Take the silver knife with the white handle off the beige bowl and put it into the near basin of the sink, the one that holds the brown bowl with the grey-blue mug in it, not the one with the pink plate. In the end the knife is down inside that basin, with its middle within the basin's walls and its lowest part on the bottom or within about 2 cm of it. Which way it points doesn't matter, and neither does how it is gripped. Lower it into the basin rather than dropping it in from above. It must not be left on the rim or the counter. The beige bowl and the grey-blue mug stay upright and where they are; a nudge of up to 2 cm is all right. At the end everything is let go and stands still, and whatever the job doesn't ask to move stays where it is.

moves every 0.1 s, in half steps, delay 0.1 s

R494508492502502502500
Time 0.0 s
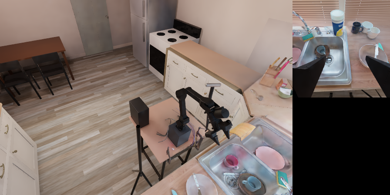C543 R622711378538565434414499449086

R487514487506504502500
R470532467514508503500
R457544452520512505500
R443558437526516509495
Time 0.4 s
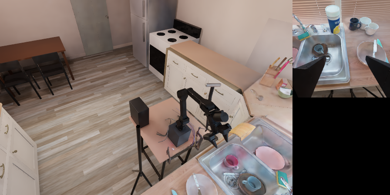C543 R618715373533570437411501454086

R432566427531520510495
R426570424533522510485
R426572424533520510490
R428572424531520510482
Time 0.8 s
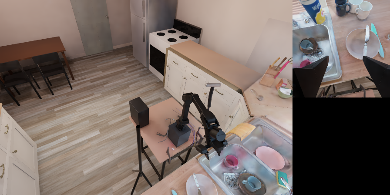C543 R604729359519585450405503468068

R428574424533520510492
R436570431528518509488
R445568441526518509500
R462560454522514507500
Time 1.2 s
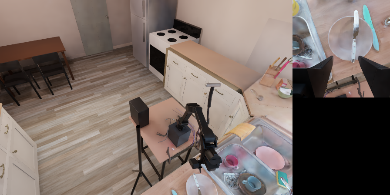C543 R589746343507595470402502483046

R476554467518510507500
R489538481510508503500
R497524488506504502500
R500512496
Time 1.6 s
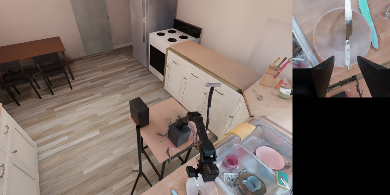C543 R586754339502598479401500489049

hold
hold
hold
R496508496
R492522492
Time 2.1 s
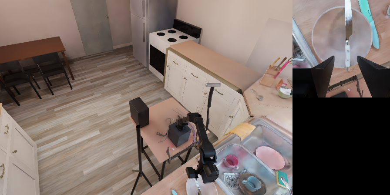C543 R586755339502598479401500489049

R493544486500500500490
R493562482498498500490
R499560484498498500495
R503548486
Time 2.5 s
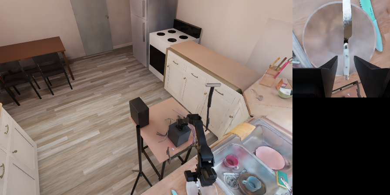C543 R584764337502598478401499488037

R502530492
R500520496
R500510498500500500463
R500504498500500500463
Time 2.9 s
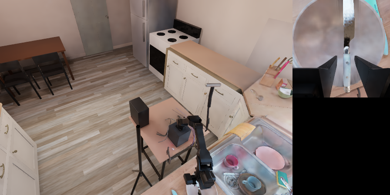C543 R584770335502598478401499488023

R502500500500500500477
R500500500500500498488
R500500500500500500488
R500498500500500500488
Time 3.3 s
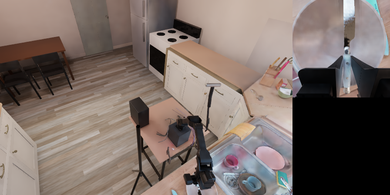C543 R584770335502598478401499488013

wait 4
R502488500
R504476502
R527456511
R549442517
R584446530500496500490
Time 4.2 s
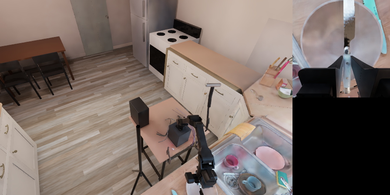C543 R589763337502598478401499488013

R606456539500492500490
R618478544502484500490
R620488544502478500490
R618502544500472500490
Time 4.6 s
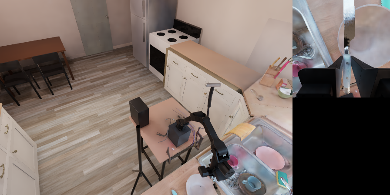C543 R609757344503598479402499480013

R622510544500468500490
R620520544500468500490
R618528544502470500490
R614542544502474502490
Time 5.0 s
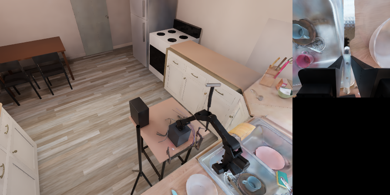C543 R635760353508598480409499458013

R612550542500476500490
R600568537500484500490
R592580533500492500490
R561584521
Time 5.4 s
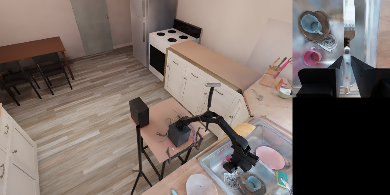C543 R656773361510598482415499447013

R537580514
R516556505
R506538502
R502518500
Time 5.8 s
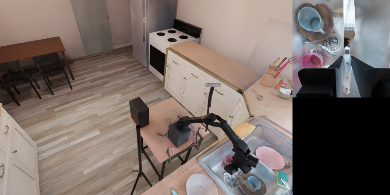C543 R660784364510598482415499447013

R502506502
hold
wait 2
R500510500
R500522498
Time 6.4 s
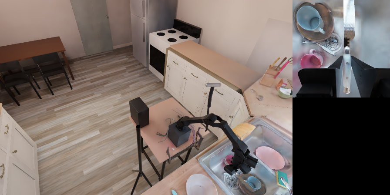C543 R660786364510598482415499447013

R502548498
R504572500
R504590500
R504596500
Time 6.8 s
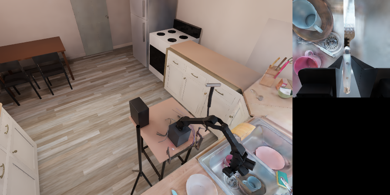C543 R661799364510598482415499447013

R502600500
R502600500
R500596502
R500590500
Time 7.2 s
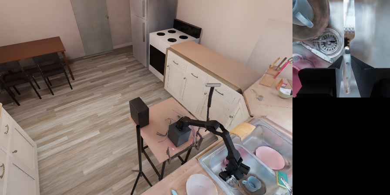C543 R661816364510598482415499447013

R500578502
R500568500
R500552500
R500542500
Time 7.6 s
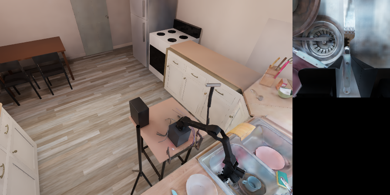C543 R660832365510598482415499447013

R500526498
R500518498
R502508500
hold
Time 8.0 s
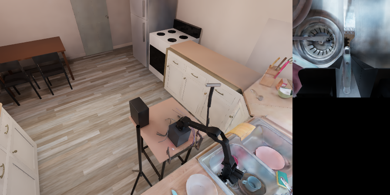C543 R660836364510598482415499447013

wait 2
R500504500
R500508500498502500490
R500508500
R500508502
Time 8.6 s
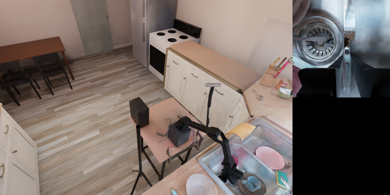C543 R660837364510598481415498448013

R500508500
R500500500
R500500500
R498504502
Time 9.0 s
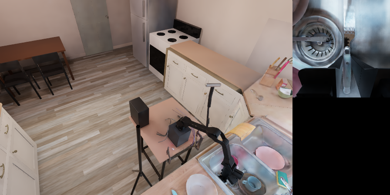C543 R660837364509598481415498448013

R498504502
R498502502500500500518
R498502502500500500518
R500502502500500500516
R496504502
hold
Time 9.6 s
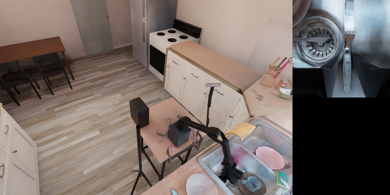C543 R660837364510597480415498448030

hold
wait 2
R500492502
R502480502
R498454500
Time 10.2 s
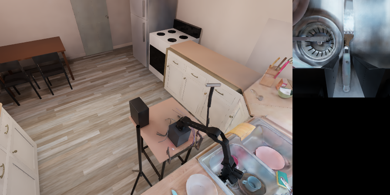C543 R660837365509598481415498448030

R504430498
R504402494500500498531
R504386496500500500531
R502376498500500500540
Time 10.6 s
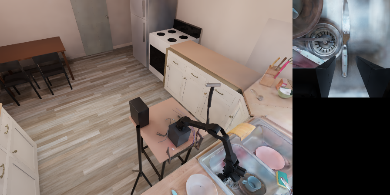C543 R660819364509598481415498448063

R502374498498500498524
R502376498498500498515
R504376498
R502392498
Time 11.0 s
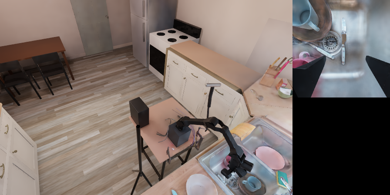C543 R661795364509598481415498448087

R502410496
R502442498
R502460498
R502480498
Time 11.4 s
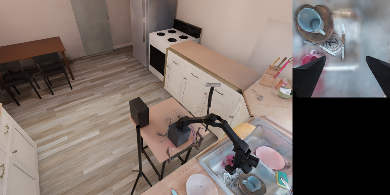C543 R661784363509598481415498448087

R502490498
R502494498
R502496498
R502496498
R502496498
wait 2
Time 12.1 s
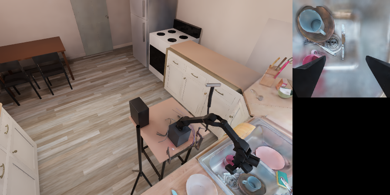C543 R661782363509598481415498448087

hold
hold
hold
hold
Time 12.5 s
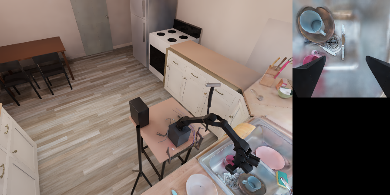C543 R662782363509598480415498448087

hold
hold
hold
hold
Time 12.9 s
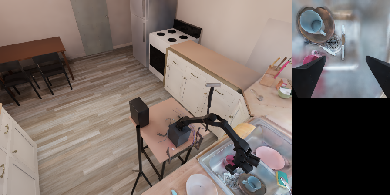C543 R662782363509598480415498448087

hold
hold
hold
hold
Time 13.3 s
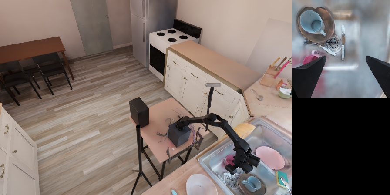C543 R662782363509598480415498448087

done
